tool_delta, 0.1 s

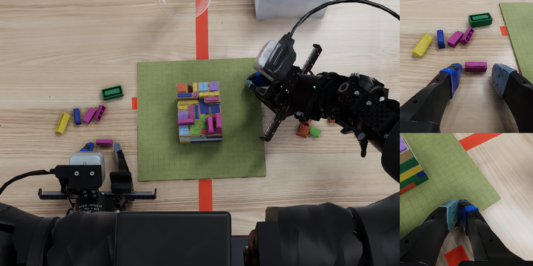R 66 836 335, -68 62 40, 51 0 86, 0. L -157 837 233, 1 37 93, 100 -1 -1, 33. Camera 849, -1 96 29, 100 1 0

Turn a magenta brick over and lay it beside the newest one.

R502500500500501500500 L505499499500500500501
